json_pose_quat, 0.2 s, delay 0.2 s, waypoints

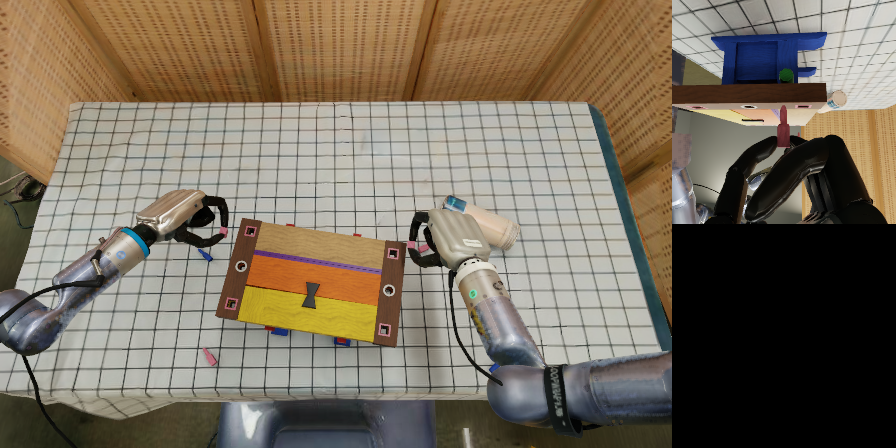R 427 -155 200, 6 77 -64, 100 -6 2, 11, tips -19 102 102, -40 114 132, -40 85 90, -52 87 72, -66 87 59. L 455 177 189, -19 -84 -51, 98 -22 -1, 11, tips 13 98 104, 39 111 133, 33 85 81, 45 87 64, 61 89 53. Camera 204 -32 850, 37 1 -93, 1 -100 -1
{"right": {"position": [0.427, -0.155, 0.200], "rotation": [0.285, -0.658, -0.623, -0.314], "gripper": 0.011, "thumb": [-0.019, 0.102, 0.102], "index": [-0.040, 0.114, 0.132], "middle": [-0.040, 0.085, 0.090], "ring": [-0.052, 0.087, 0.072], "little": [-0.066, 0.087, 0.059]}, "left": {"position": [0.455, 0.177, 0.189], "rotation": [0.305, 0.677, 0.546, -0.387], "gripper": 0.011, "thumb": [0.013, 0.098, 0.104], "index": [0.039, 0.111, 0.133], "middle": [0.033, 0.085, 0.081], "ring": [0.045, 0.087, 0.064], "little": [0.061, 0.089, 0.053]}}

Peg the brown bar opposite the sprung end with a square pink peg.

{"right": {"position": [0.428, -0.146, 0.202], "rotation": [0.306, -0.648, -0.609, -0.341], "gripper": 0.000}, "left": {"position": [0.461, 0.162, 0.197], "rotation": [0.319, 0.670, 0.535, -0.404], "gripper": 0.000, "index": [0.038, 0.111, 0.133]}}
